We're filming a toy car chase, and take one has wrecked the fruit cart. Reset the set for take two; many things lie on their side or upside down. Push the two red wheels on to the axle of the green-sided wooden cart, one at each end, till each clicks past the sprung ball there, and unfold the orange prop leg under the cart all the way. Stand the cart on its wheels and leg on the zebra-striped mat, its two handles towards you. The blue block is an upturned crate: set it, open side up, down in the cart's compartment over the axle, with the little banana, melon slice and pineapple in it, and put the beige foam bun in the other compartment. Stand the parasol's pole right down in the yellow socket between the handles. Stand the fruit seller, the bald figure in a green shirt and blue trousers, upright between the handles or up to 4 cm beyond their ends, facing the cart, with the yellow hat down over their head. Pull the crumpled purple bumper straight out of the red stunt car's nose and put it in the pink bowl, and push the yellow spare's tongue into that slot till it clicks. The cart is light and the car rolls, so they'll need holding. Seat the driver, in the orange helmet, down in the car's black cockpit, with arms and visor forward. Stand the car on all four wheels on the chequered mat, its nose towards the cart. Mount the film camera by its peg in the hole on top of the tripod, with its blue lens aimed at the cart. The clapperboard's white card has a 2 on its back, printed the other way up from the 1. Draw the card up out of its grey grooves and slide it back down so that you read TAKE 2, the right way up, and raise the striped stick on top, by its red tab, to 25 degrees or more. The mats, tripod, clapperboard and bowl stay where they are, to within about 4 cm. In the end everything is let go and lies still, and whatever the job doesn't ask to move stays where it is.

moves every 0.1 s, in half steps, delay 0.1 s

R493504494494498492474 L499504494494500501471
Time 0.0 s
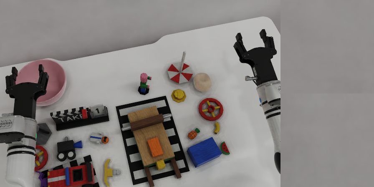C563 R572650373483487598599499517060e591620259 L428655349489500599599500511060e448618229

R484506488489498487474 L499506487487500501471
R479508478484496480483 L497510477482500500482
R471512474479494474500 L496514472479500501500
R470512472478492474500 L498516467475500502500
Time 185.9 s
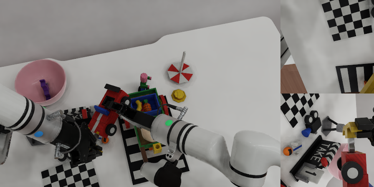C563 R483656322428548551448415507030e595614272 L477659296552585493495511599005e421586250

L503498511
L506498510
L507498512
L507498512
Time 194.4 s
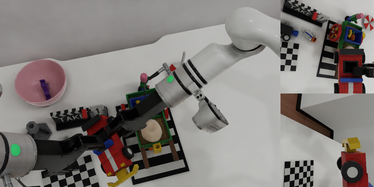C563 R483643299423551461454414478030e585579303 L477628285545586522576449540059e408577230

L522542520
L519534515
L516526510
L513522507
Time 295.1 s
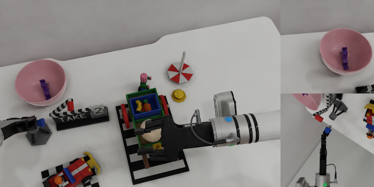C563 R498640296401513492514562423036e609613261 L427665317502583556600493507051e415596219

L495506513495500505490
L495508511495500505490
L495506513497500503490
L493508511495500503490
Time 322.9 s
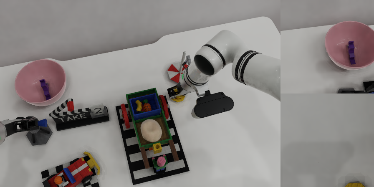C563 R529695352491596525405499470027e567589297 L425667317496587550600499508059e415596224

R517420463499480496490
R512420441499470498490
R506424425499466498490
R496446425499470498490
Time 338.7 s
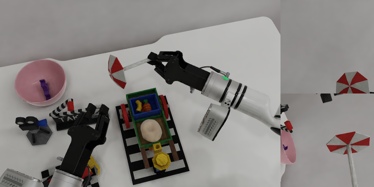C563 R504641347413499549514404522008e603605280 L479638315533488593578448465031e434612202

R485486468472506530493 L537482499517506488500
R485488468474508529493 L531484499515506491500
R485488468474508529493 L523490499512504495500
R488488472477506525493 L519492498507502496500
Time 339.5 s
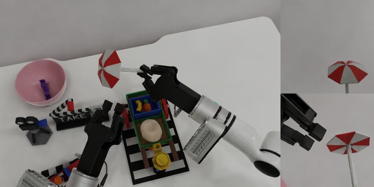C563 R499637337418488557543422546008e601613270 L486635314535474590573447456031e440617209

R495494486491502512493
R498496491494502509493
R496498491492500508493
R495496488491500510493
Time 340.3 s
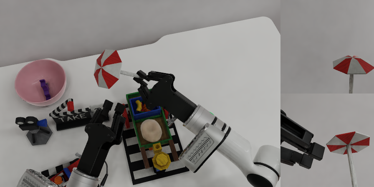C563 R497636333421484559552433552008e599615266 L487635314536473590572447455031e440617210

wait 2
L506490518
L509480537499500498500
L509472547
L508476545
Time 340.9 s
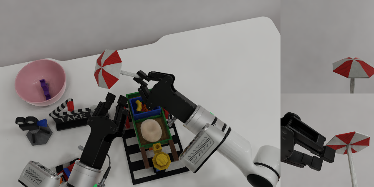C563 R498636333421484559552433552008e599615265 L488632320536474590572446456031e440617212

L507482537
L507488531
L506490526
L505492522
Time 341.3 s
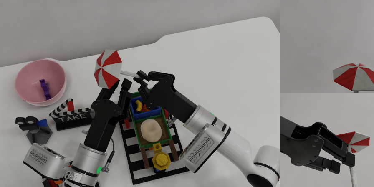C563 R498636333421484559552433552008e599615265 L490629326536474590572446455031e441617215

L504494519
L501498513
L499500512
L499500514e494496517
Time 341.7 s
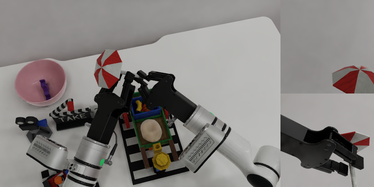C563 R498636333421484559553433552008e599615265 L491628329536473589571446455031e441617218

L501498515e493496519
L503498511
L501500506
L499502504
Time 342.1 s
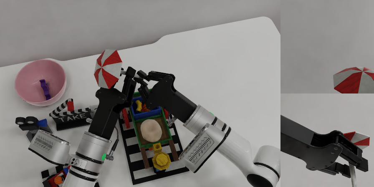C563 R498636333421484559553433552008e599615265 L492627331536473589571446455031e441617220

L497502503
L495502503
L495502503
L495502503
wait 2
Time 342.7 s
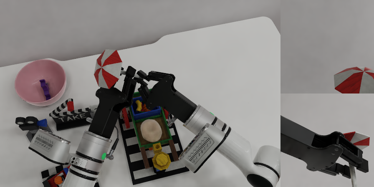C563 R498636333421484559553433552008e599615265 L492627331536473590572446456031e441617221

hold
L500500500500500500468
L500500500500500500468
L500500500500500500481
L500500500500500500493
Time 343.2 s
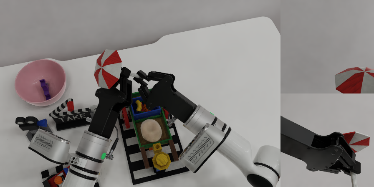C563 R498636333421484559553433552008e599615265 L492627331535474590572446456008e441617221

L500500500500500500493
L500500500500500500493
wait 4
R500500500500500500514
R500500500500500500513
R500500500500500500511
hold
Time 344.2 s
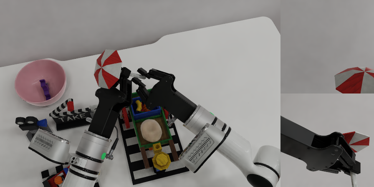C563 R498636333421484559553433552019e600615265 L492627331535474590572446456008e441617221

hold
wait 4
R520504486
R538508472
R547516468
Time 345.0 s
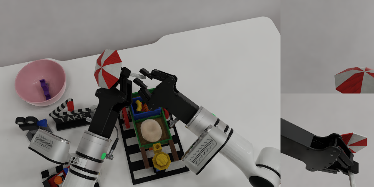C563 R500636332421484560553433552020e601615264 L492627331535474590572446456008e441617221

R541516475
R534514479
R527512484
R520510486
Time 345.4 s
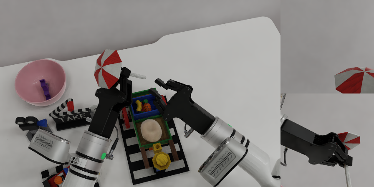C563 R508638327421484560553433552020e606614261 L492627331535474590572446456008e441617221

R517510490
R516510492
R514510493
R515510491
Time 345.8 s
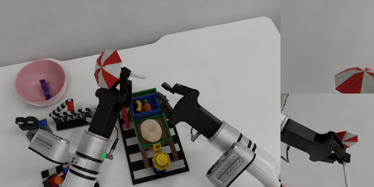C563 R511639326421484560553433552020e608614260 L492627331535474590572446456008e441617221

R513510491
R514510493
R507506496
R503504497
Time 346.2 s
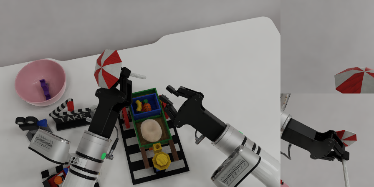C563 R513640325421484560553433552020e608614259 L492627331535474590572446456008e441617221

R501504496
R501504496
R500504498
hold
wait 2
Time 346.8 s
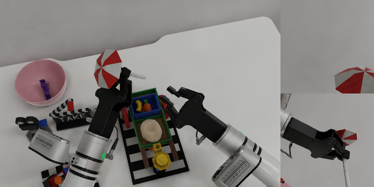C563 R513641324421484559553433552020e609613259 L492627331535474590572446456008e441617220

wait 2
R513496507496500499500 L509512490496500509492
R527492515494500499500 L517524481494500517492
R540478522496502499500 L524538469490502524492
R546466524498504500500 L530546462488502532492
R540456514502502500500 L533550459487504536492
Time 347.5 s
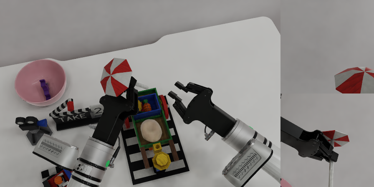C563 R519638327421486560552434554020e614610260 L496633327539483591579456458008e440617215

R532452504 L535552457487506536492
R523460499504500501500 L533552457488506534492
R517468498504498501500 L533552457488508534492
R509482498 L533554459490510534492
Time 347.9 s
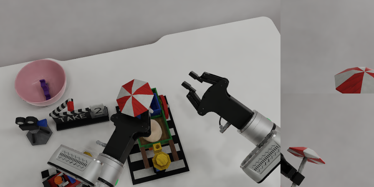C563 R525630328421485559552433553020e621604260 L503643319544502590587475458008e439616206

R504492501 L530552462490508531493
L519534474493504519493
L517526481495504513493
L514530483497506514493
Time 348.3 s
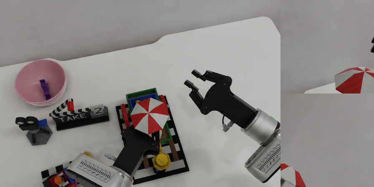C563 R525628327420485559552433553020e622603260 L508652312547516587588489454008e442616200

L514530483497506514492
L512526484495504511492
L511516490496502507492
L508512494499502506492
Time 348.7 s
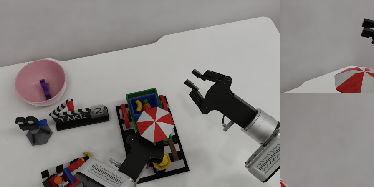C563 R525628328421485559552432552020e622603260 L510658309548522585587496451008e443616199

L506512493499502506492
L506514493
L508512494499502504492
L508512492499504506492
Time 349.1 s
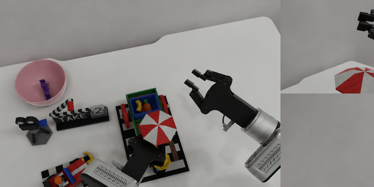C563 R525628328421485559552432552020e622603260 L511660308548525584587498450008e444617198

L506512491499502506492
L505506495
L504502499
hold
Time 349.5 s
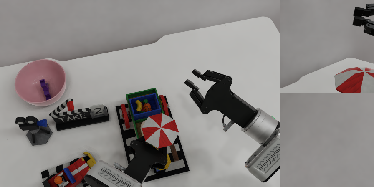C563 R525628328421485559552432552020e622603260 L512661307549527583586501449008e445617198

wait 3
L500506500498502500492
L500512500
L500512500
L502510500
